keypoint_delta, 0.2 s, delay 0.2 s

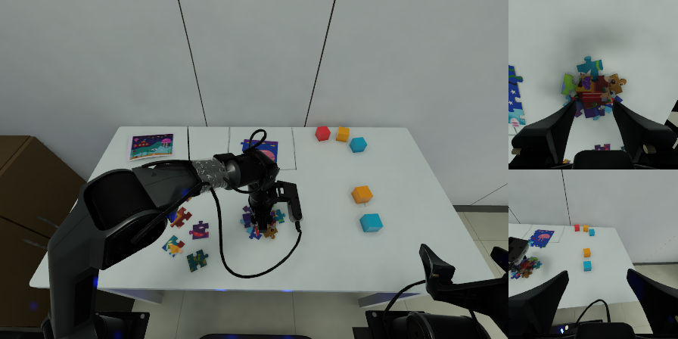R 334 366 99, 15 51 84, 99 -13 -10, 100. L 14 577 270, 0 100 -3, 4 -3 -100, 62. Camera 617, -1 80 60, 100 1 0

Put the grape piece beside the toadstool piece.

R500500500500500500500500500 L500518495499502510501498501
